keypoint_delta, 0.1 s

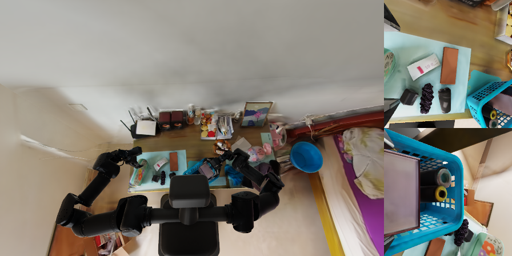R 125 1272 197, -64 62 -44, -57 0 82, 106. L -322 1156 260, 49 87 10, 20 0 -98, 90. Camera 1396, 1 92 39, 100 -1 0

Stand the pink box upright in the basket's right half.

R515468512506507499502507507
